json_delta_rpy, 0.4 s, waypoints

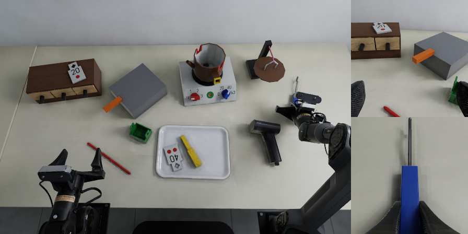R 443 -424 11, 75 -16 -64, -21 -98 0, 18. L 178 309 175, 96 5 -27, 6 -100 3, 98. Camera 0 -1 855, 41 5 -91, 5 -100 -3

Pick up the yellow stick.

{"right": {"position": {"x": 3.9, "y": -0.1, "z": -1.2}, "rotation": {"roll": 0.0, "pitch": -1.1, "yaw": -0.1}, "grip": 0.42}}
